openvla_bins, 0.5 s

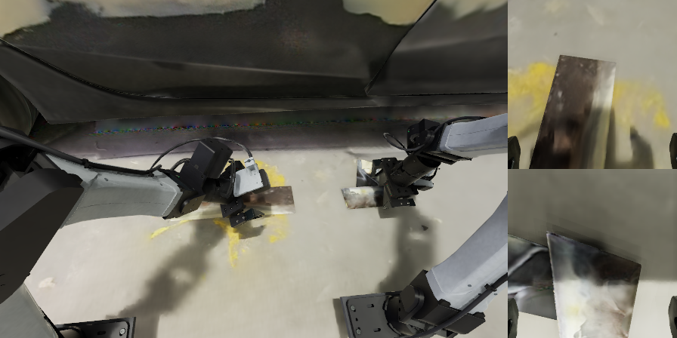R 377 63 702, -9 48 88, 12 88 -47, 98. L 0 68 598, 67 19 71, 25 85 -46, 98. Camera 670, 5 -47 -88

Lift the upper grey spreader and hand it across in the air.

127 135 138 128 129 129 254 128 128 128 128 128 128 255
